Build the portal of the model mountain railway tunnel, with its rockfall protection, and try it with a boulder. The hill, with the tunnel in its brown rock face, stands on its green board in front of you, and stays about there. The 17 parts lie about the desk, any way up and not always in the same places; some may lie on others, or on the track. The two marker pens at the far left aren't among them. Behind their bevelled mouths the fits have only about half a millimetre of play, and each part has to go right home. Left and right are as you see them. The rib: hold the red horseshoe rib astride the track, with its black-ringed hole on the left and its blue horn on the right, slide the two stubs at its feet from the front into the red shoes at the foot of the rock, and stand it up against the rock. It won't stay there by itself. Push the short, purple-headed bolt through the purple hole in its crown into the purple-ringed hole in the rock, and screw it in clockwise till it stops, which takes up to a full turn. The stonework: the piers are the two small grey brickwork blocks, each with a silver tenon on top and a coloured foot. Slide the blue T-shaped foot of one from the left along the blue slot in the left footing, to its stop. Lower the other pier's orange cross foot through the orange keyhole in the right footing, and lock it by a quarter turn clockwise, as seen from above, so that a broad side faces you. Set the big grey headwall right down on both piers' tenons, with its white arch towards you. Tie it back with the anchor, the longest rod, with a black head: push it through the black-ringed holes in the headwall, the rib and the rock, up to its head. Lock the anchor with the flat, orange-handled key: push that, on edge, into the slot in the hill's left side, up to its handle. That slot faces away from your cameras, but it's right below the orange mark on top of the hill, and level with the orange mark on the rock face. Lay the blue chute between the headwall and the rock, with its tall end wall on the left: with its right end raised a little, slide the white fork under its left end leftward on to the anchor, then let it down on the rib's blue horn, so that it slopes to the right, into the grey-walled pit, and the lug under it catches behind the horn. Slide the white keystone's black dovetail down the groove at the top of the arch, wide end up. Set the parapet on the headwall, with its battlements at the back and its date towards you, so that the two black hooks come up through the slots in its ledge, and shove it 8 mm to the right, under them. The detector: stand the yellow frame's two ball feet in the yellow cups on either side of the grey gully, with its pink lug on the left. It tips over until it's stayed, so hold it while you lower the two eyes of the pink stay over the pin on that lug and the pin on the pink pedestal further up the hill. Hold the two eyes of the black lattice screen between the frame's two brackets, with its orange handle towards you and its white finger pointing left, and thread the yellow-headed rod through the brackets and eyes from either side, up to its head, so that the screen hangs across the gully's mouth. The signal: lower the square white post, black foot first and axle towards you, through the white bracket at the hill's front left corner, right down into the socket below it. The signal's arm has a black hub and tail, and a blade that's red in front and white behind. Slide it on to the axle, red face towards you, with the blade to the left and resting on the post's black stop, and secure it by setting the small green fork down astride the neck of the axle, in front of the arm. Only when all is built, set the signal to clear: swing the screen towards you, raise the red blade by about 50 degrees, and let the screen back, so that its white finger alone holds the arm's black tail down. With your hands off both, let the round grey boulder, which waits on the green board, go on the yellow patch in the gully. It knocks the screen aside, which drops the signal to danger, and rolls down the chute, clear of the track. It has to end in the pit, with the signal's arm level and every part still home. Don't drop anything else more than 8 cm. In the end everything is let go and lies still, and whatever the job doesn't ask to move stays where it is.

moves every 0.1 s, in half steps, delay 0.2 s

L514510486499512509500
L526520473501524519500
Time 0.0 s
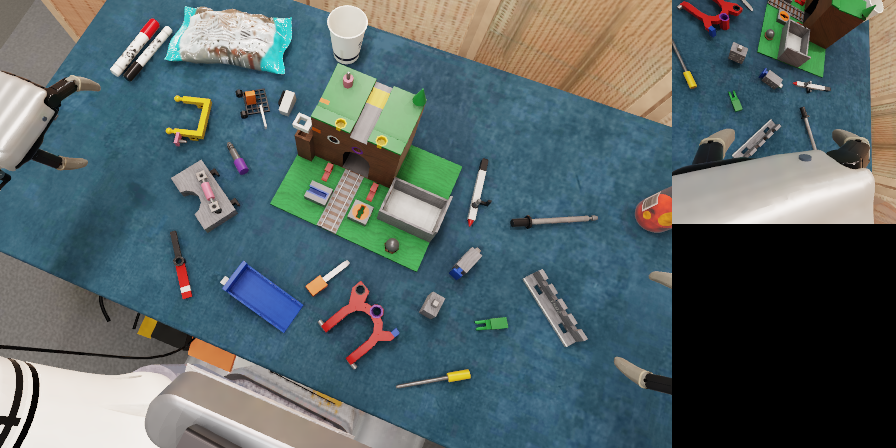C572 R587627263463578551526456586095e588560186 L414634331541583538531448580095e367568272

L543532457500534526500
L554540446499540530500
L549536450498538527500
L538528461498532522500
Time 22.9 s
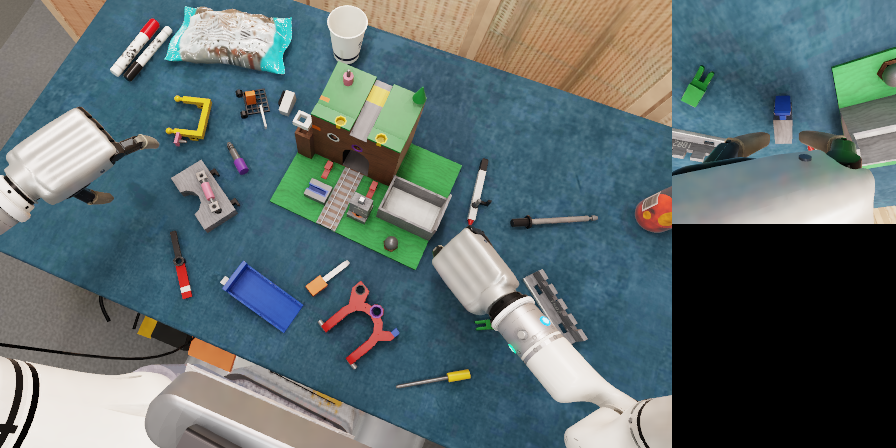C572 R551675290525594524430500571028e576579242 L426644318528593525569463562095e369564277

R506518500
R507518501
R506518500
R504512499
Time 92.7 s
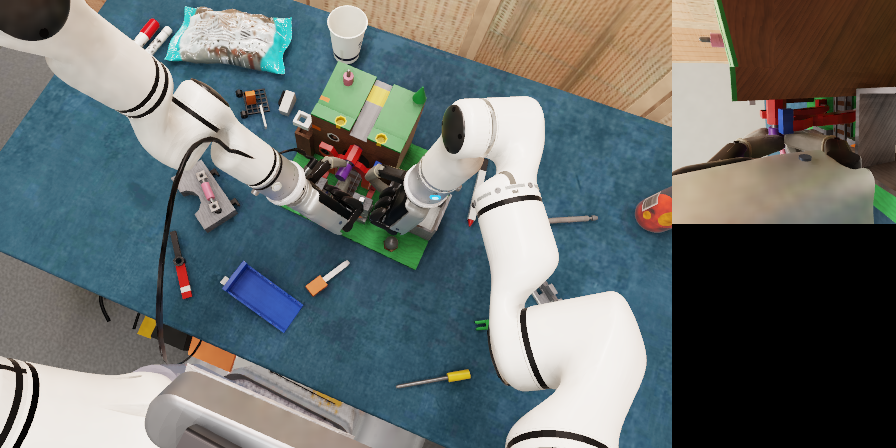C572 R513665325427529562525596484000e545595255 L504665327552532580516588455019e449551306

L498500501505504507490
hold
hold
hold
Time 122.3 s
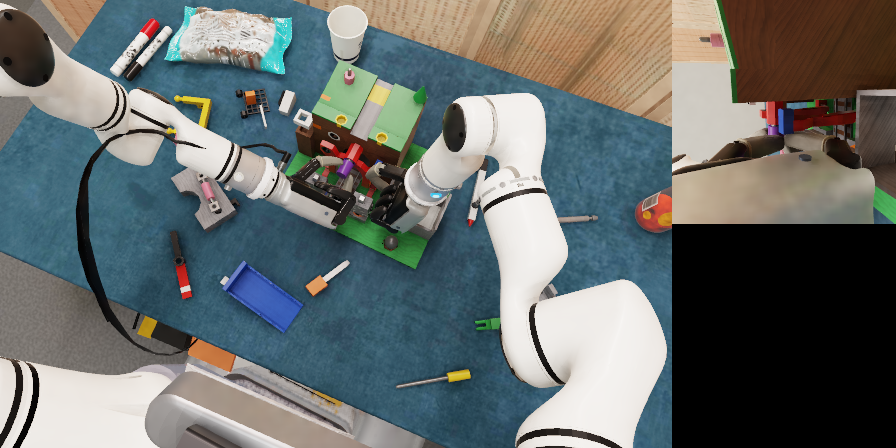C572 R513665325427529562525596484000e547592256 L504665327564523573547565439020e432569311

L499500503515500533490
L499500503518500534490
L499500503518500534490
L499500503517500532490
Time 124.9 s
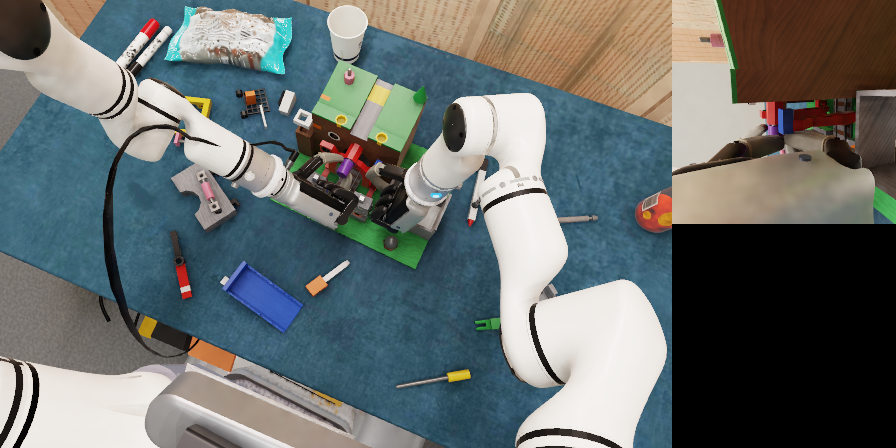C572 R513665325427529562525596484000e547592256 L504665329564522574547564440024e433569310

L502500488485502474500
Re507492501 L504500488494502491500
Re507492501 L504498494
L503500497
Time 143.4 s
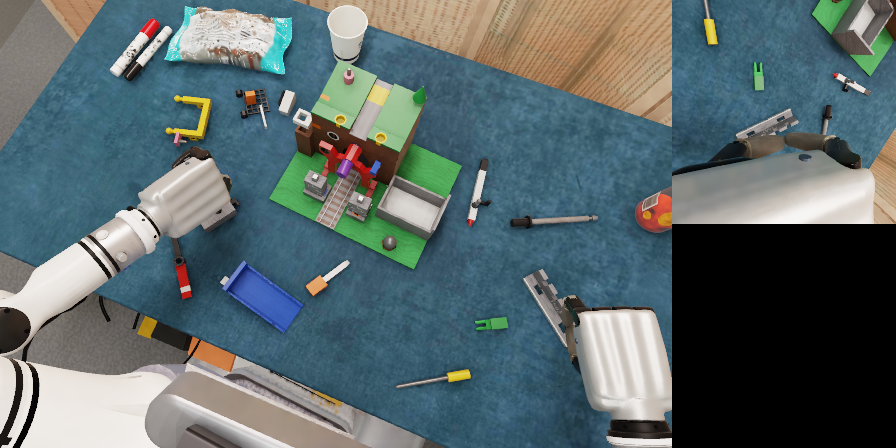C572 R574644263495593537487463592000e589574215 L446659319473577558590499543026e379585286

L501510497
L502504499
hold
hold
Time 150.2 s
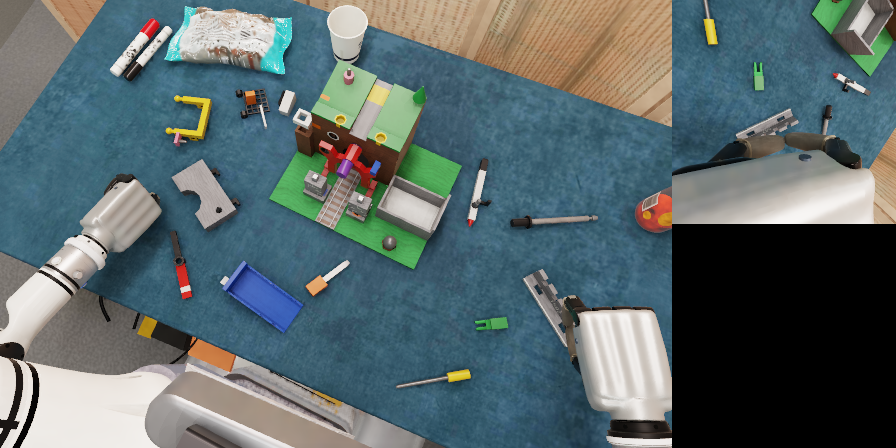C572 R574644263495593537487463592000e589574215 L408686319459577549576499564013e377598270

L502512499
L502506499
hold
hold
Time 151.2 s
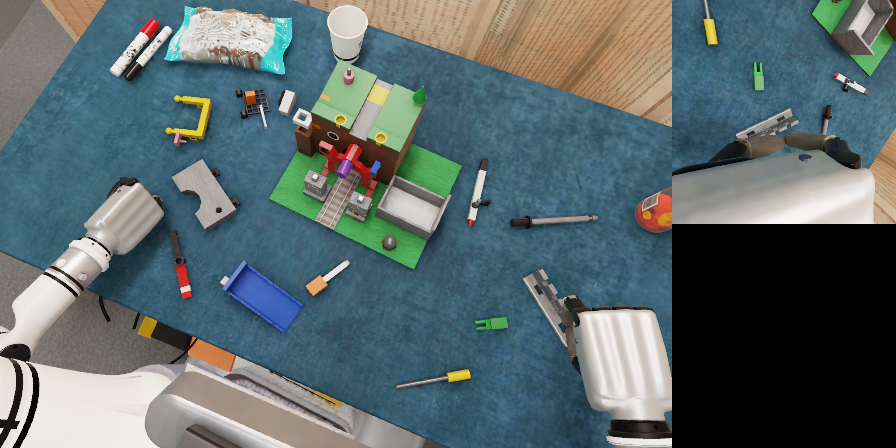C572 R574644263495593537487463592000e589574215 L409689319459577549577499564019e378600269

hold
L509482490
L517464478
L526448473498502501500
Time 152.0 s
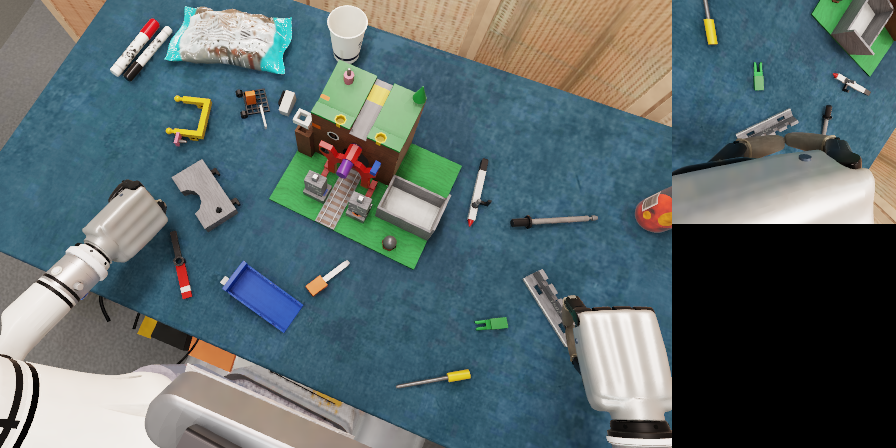C572 R574644263495593537487463592000e589574215 L417675313460578549581505559019e374587274

L535438516485552506500
L530456516493556503500
L532462515497558499500
L530470510501560497500
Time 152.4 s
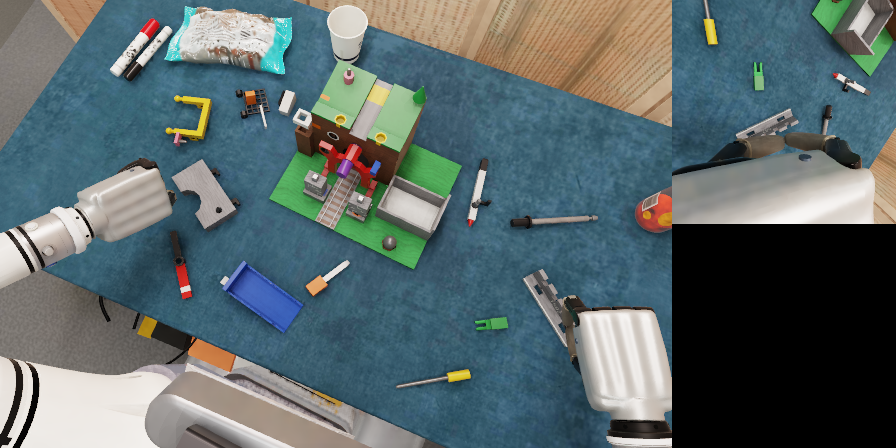C572 R574644263495593537487463592000e589574215 L426660316475582551595512527019e377564288

L532472509502560495500
L539476506504558494500
L541478505508558493500
L545484499509558490500
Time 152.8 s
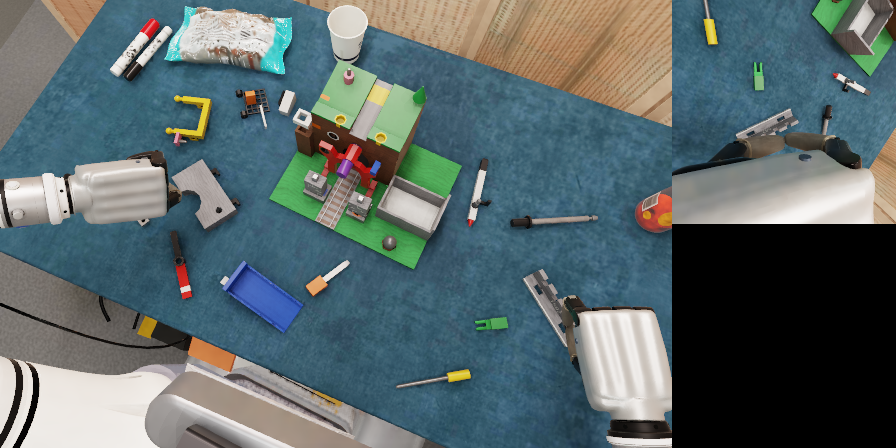C572 R574644263495593537487463592000e589574215 L432655318500583556599509487019e384557296

L548488496511556489500
L553490492513554490500
L555492493517554489500
L561496491522552489500
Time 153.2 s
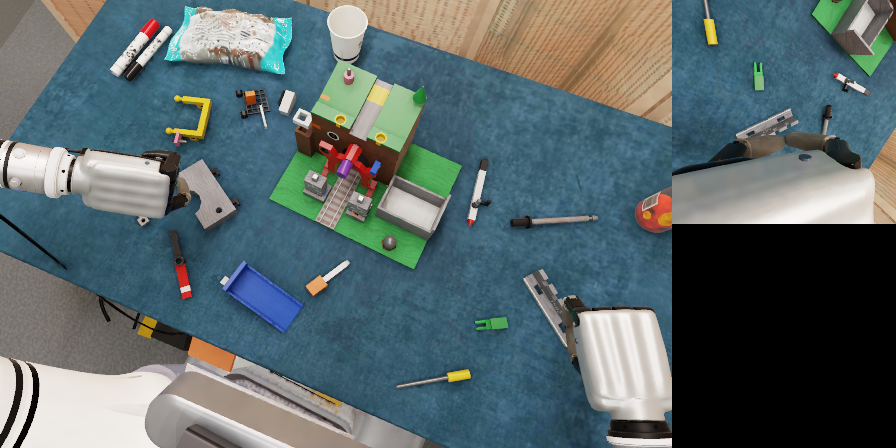C572 R574644263495593537487463592000e589574215 L441652318528577558586506450019e391561301

L566498487526548490500
L572502486532544489500
L577508487539540489500
L587516485543528489500
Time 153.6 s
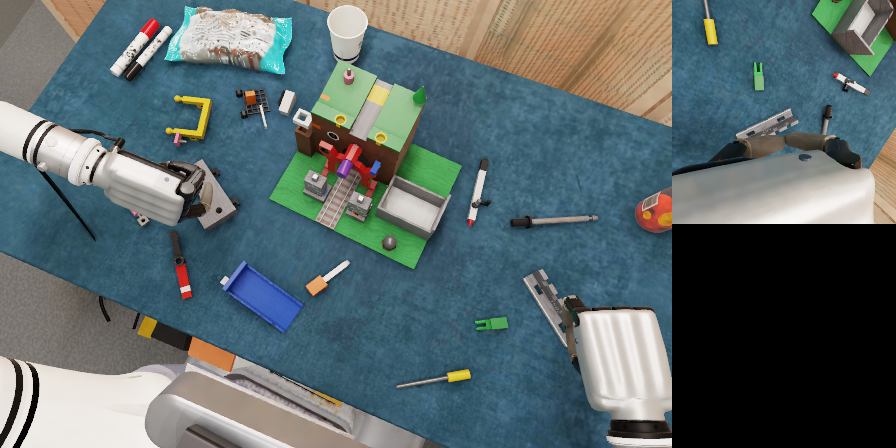C572 R574644263495593537487463592000e589574215 L454651317554562558565514425019e399566306

L598522482546520490500
L610530489536500492500
L617536496526482490500
L614540510517476489500
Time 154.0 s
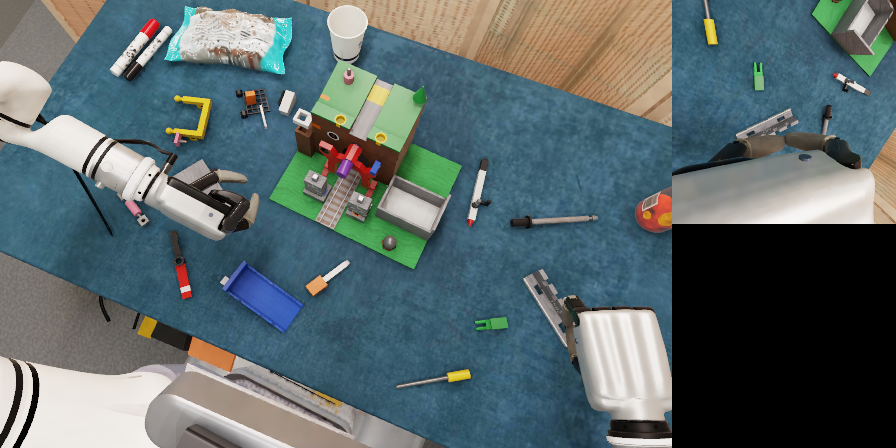C572 R574644263495593537487463592000e589574215 L474655314566537565556534424019e405570308

L608544523512474491500
L586534537506482493500
L562528542501490497500
L533514528
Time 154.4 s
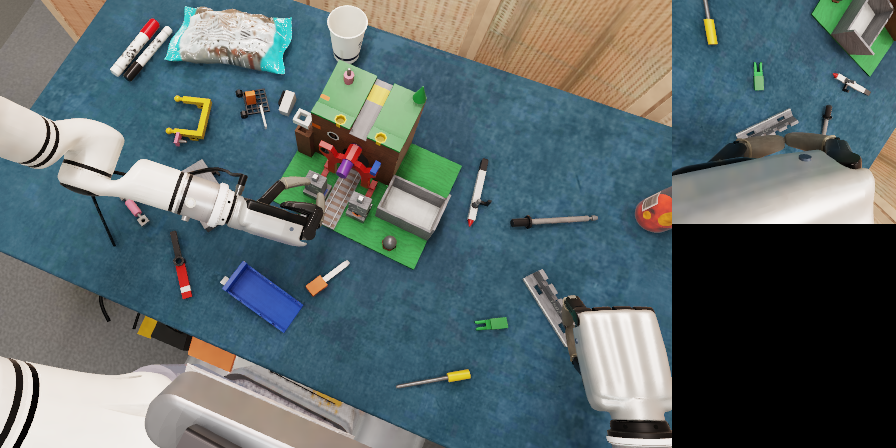C572 R574644263495593537487463592000e589574215 L495662318557525578569537437019e409579307

L514504503
hold
hold
hold
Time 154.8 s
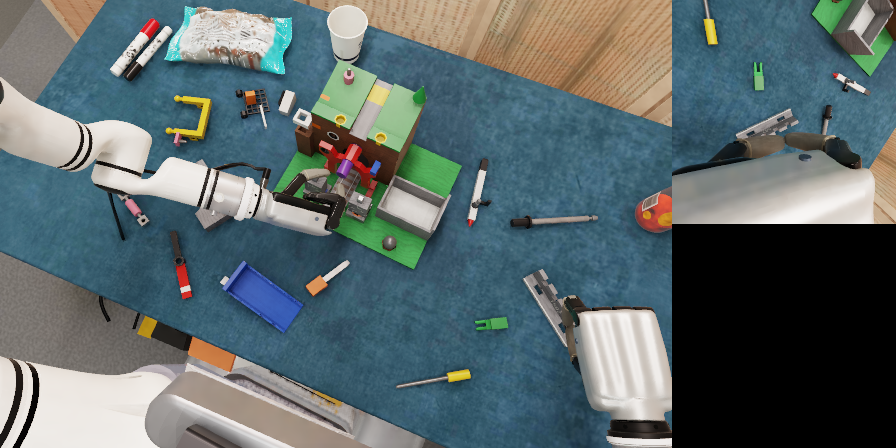C572 R574644263495593537487463592000e589574215 L499664322556524579570537439019e414583307

L507504508500500500509
L510506515500500500509
L512504514499500498507
L509502505
L508502503
L507502508
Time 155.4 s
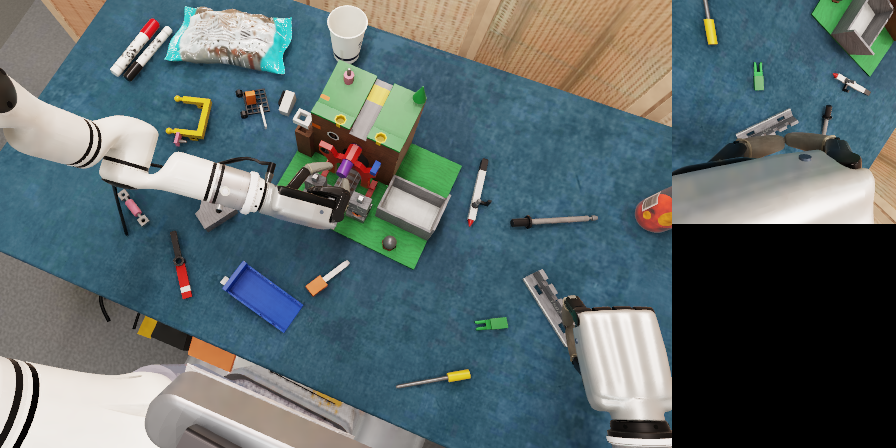C572 R574644263495593537487463592000e589574215 L501665325556524579570537439025e416584307

L508502510
L510502513
L509502516
L506500504
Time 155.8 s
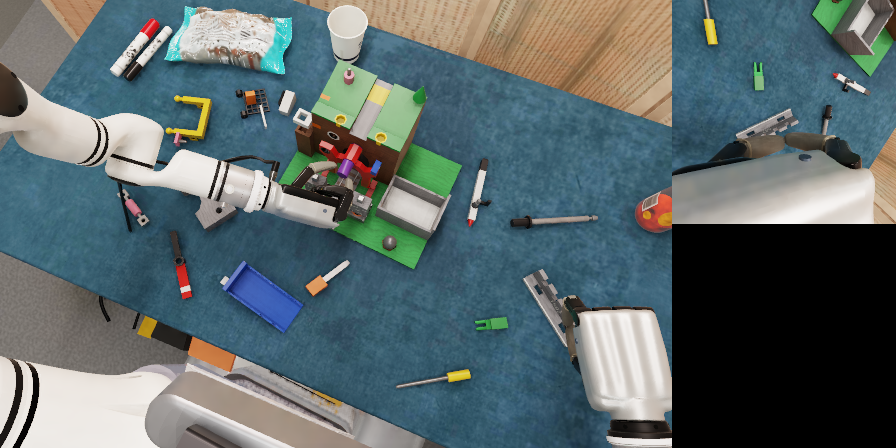C572 R574644263495593537487463592000e589574215 L502666327556524579570537439025e417585307

hold
hold
hold
L499500498500500500470
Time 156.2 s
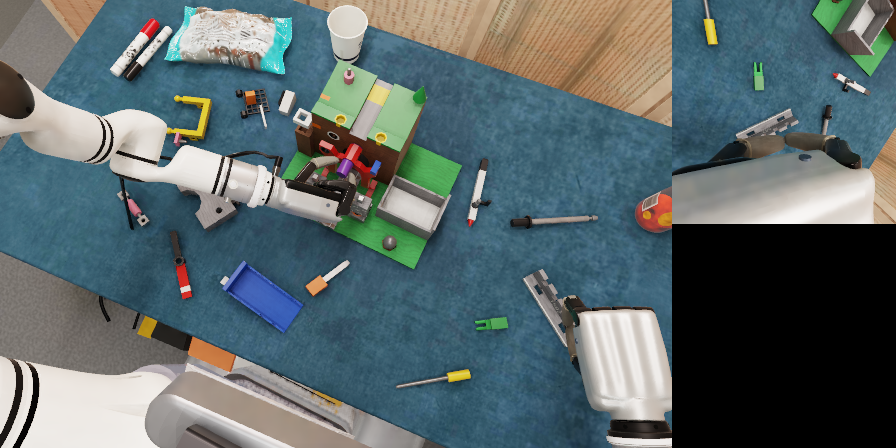C572 R574644263495593537487463592000e589574215 L503666328556524579570537439025e418586307

L500500500500500500470
L500500500500500500487
L500500500500500500487
L500500500500500500487
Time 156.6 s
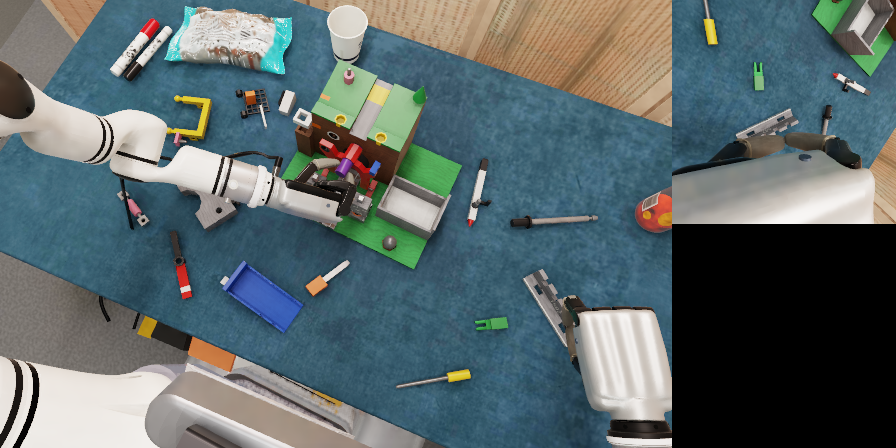C572 R574644263495593537487463592000e589574215 L503666328556524579570537439018e419584308

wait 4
L500500500508500514490
L500500500513500527490
L501500502515500533490
L501500502518500534490
L501500502516500535490
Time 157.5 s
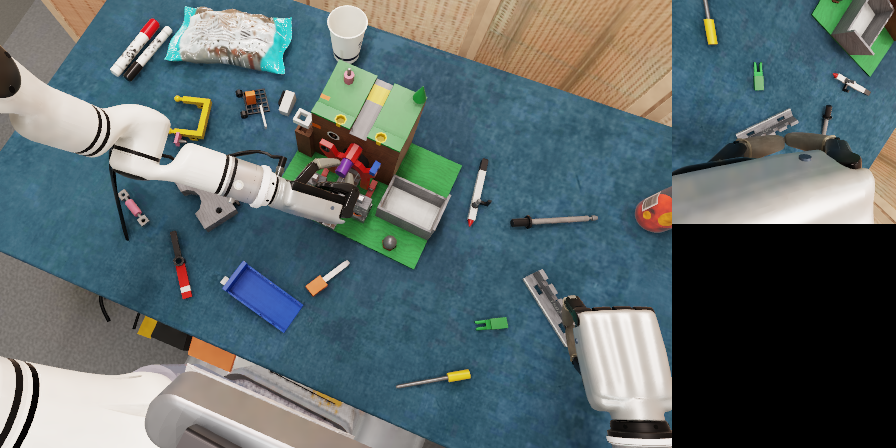C572 R574644263495593537487463592000e589574215 L503665328552526581564551443018e420577310

L501500502515500533490
L500500500509500518490
L498500501500498506490
hold
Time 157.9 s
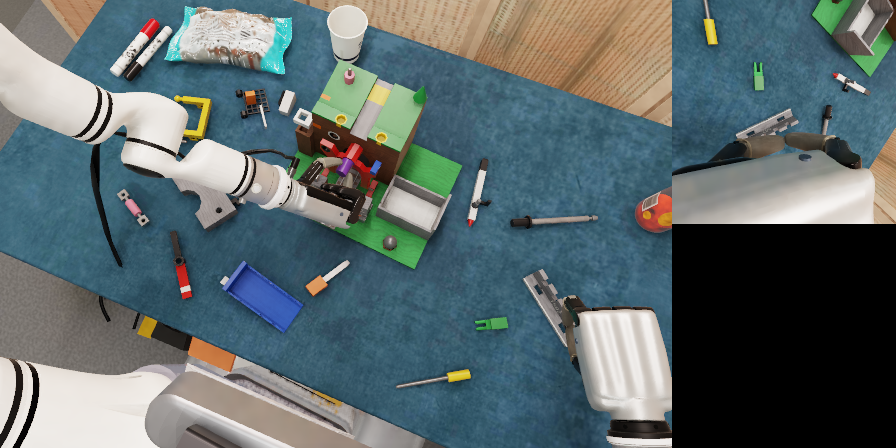C572 R574644263495593537487463592000e589574215 L504665328547527584551569449018e422569311

hold
hold
hold
Le473518496
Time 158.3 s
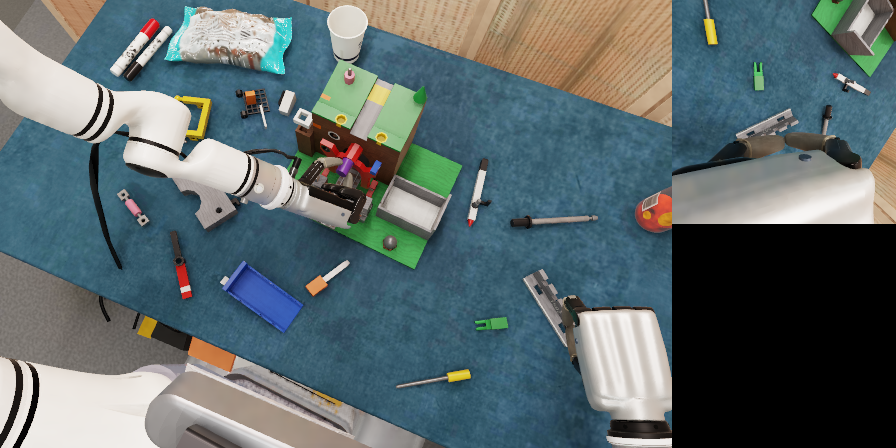C572 R574644263495593537487463592000e589574215 L504665328547528584551569448018e421569311

hold
hold
hold
hold
hold
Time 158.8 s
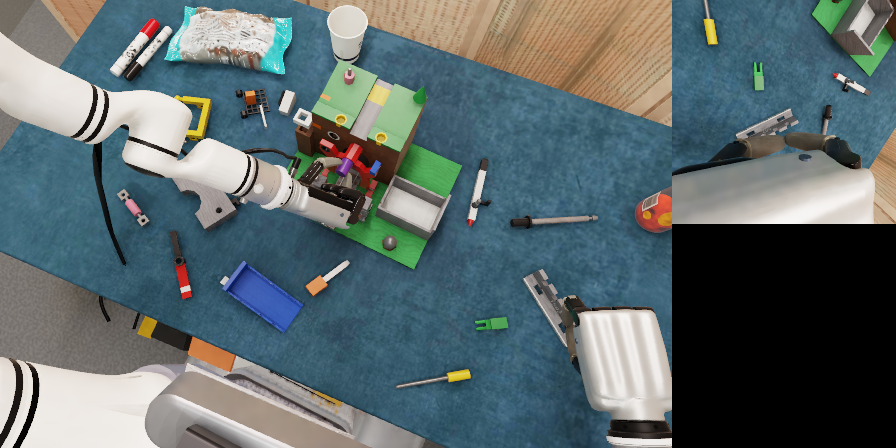C572 R574644263495593537487463592000e589574215 L503665328547528584551569448018e419570311

hold
hold
L501500502506500509490
L501500502510500520490
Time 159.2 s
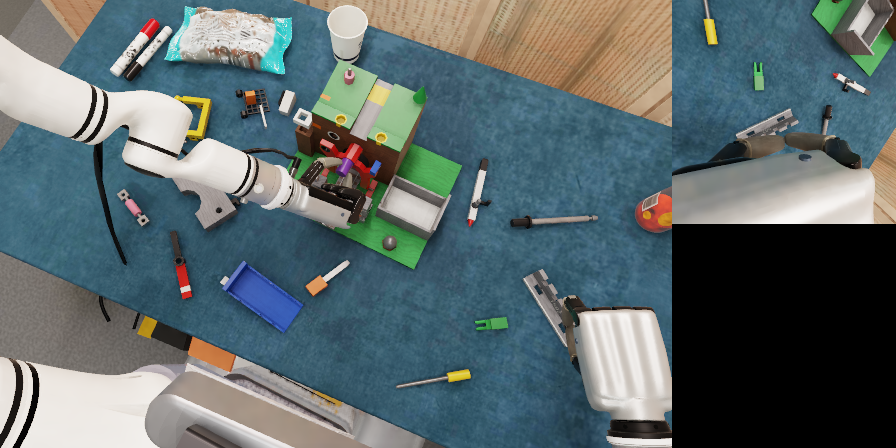C572 R574644263495593537487463592000e589574215 L503665328547528584551569448018e419570311

L500500500512498523490
L500500500514500525490
L499500503512500525490
L499500503512500525490
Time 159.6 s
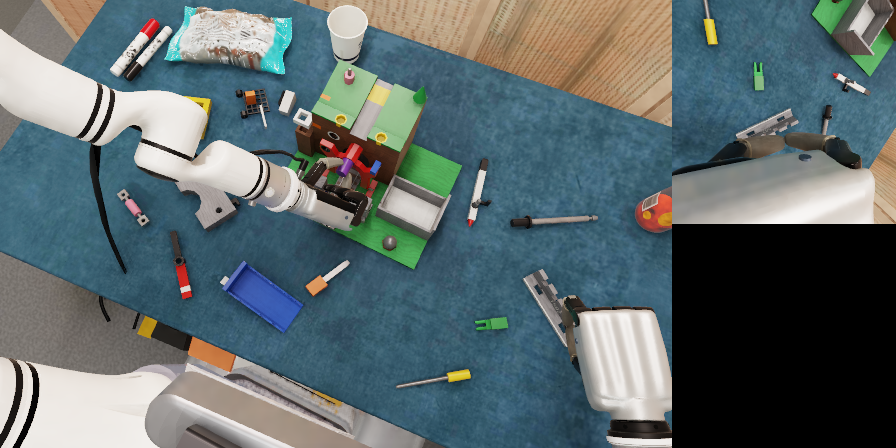C572 R574644263495593537487463592000e589574215 L504665328543528586540579454018e421569311

L500500500512500523490
L498500501514500525490
L498500501514500525490
L501500502512500525490
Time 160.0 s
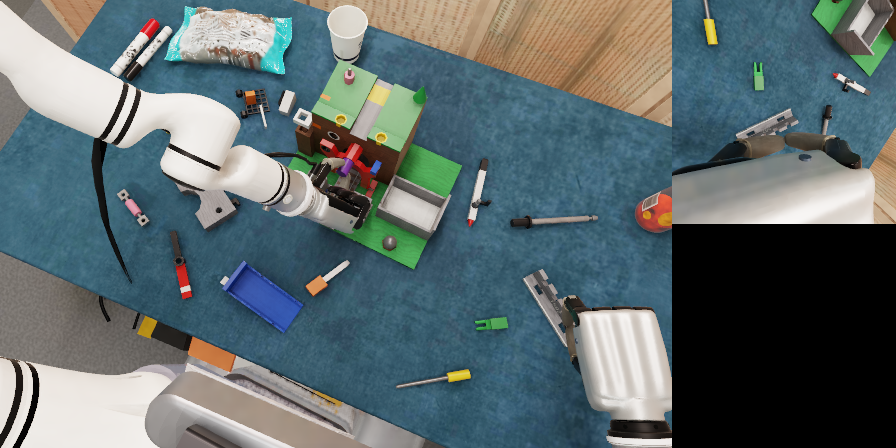C572 R574644263495593537487463592000e589574215 L504665328538527588526589461018e429567311

L501498502512500525490
L501500502514500525490
L499500503514500525490
L499498503514500525490
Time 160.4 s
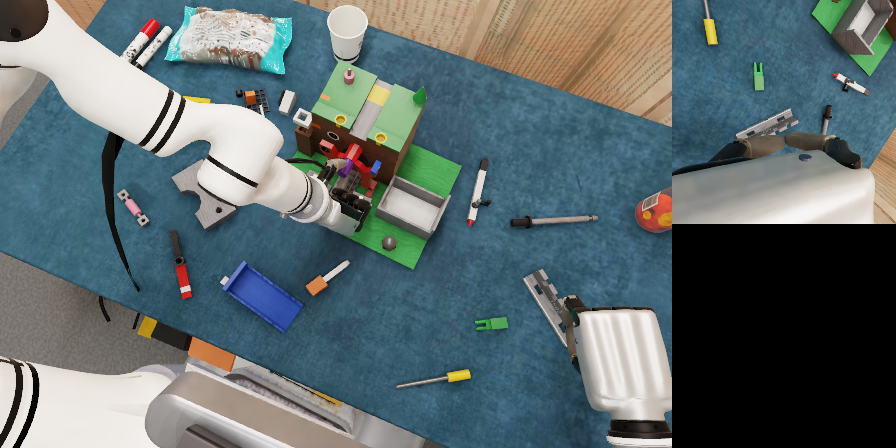C572 R574644263495593537487463592000e589574215 L504665328533526591510595469018e441564310

L499498503512500523490
L499498503512500525490
L499500503514500525490
L498500501514500525490
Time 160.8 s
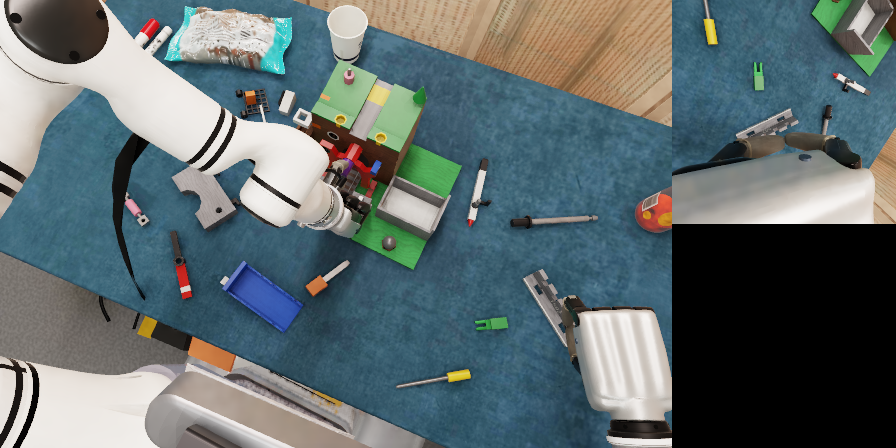C572 R574644263495593537487463592000e589574215 L504665328529524593494597477019e453563305

L498498501514500525490
L499498503512500525490
L497498503509500516490
L497498503504500505490
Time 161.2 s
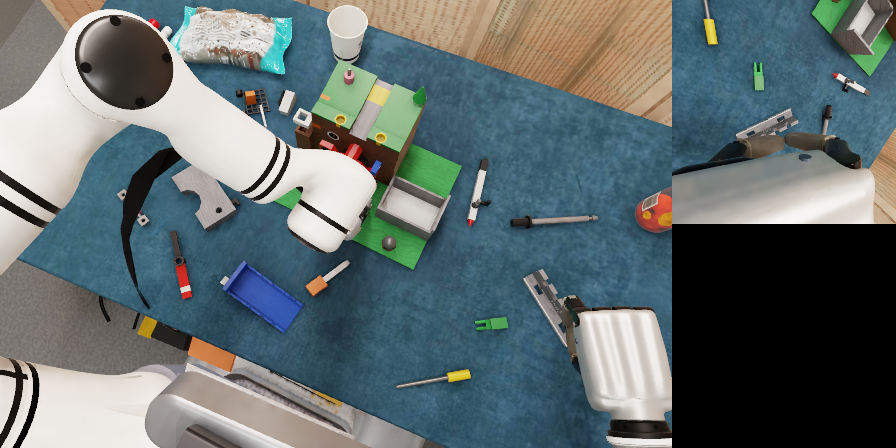C572 R574644263495593537487463592000e589574215 L504665327526520595477596486019e463565300

L497498503
L497498503
L497498503
L497498503
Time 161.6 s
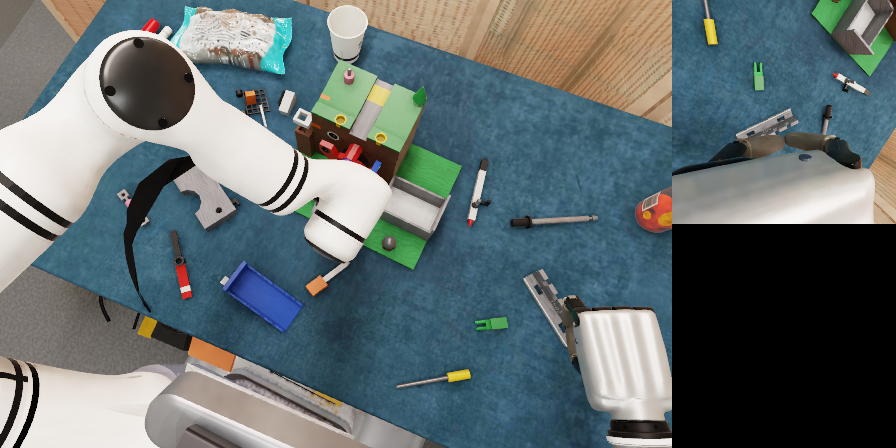C572 R574644263495593537487463592000e589574215 L504665327526519595475596487019e465566298

L497498503
L497498503
L497498503
L497498503
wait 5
L501498502500498500522
L501498502500498500522
L501500502500500500514
L510504492497502497505
L508504493
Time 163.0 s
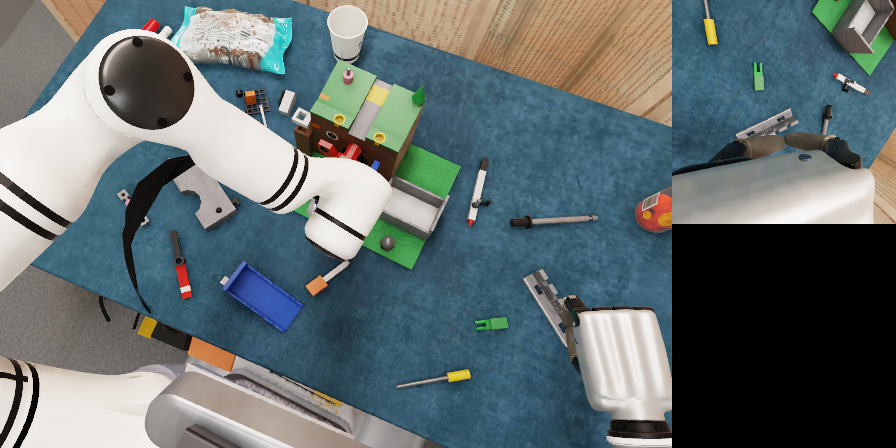C572 R574644263495593537487463592000e589574215 L503665329524518595474596488028e465565298

L504502494
L503502497
hold
hold
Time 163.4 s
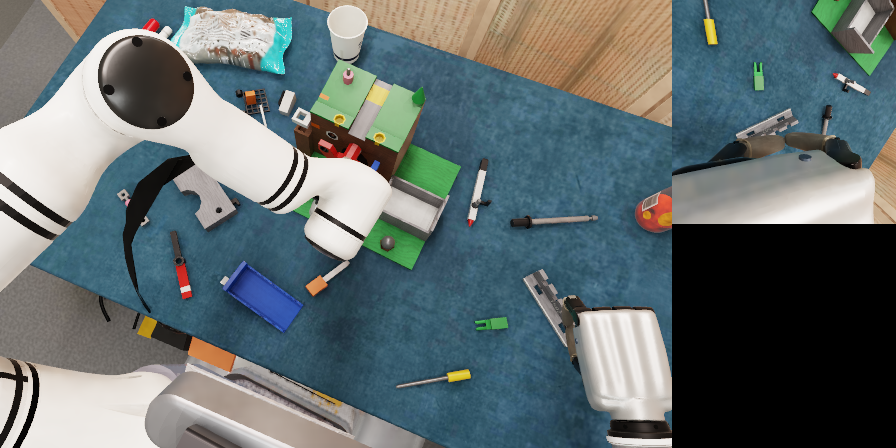C572 R574644263495593537487463592000e589574215 L504665328525519595475596487028e465565298

L494502490492500486500
L491502482486500469500
L488496487482502460500
L493494492481502458500
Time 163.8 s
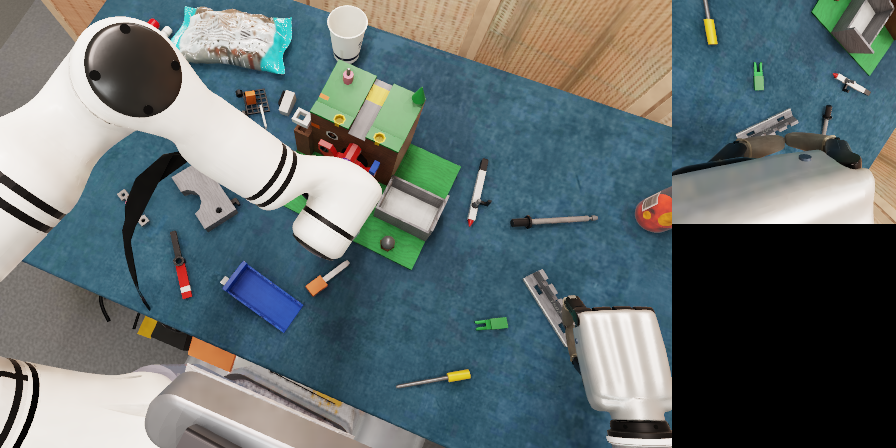C572 R574644263495593537487463592000e589574215 L502666325526522594485597481028e458564302

L493494494479502459500
L493494494478502457500
L493494494478500457500
L493494492478500457500
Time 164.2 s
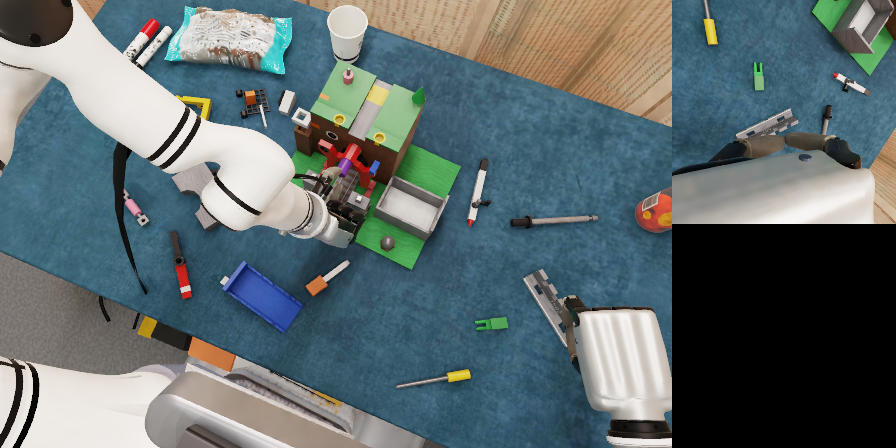C572 R574644263495593537487463592000e589574215 L501665323535527590514593466029e437564310

L493494492478500457500
L493492492478500457500
L493490492478498457500
L493490492478498457500
